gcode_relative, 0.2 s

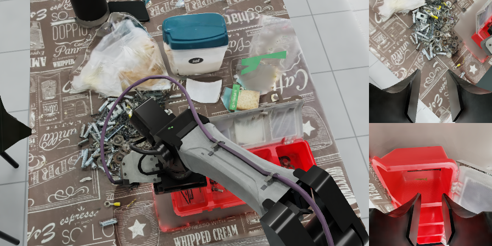R 284 3 60, 7 8 -99, 98 19 9, 31. L 312 309 237, 58 -57 -58, -56 -80 22, 38. Camera -1 -1 868, 45 3 -89, 1 -100 -2

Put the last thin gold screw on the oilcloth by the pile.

T1 G91 G1 X-1.1 Y0.0 Z-1.9 A-0.1 B-0.1 C0.0 S30.3
T2 G91 G1 X0.0 Y0.0 Z0.0 A0.0 B0.0 C0.0 S38.3
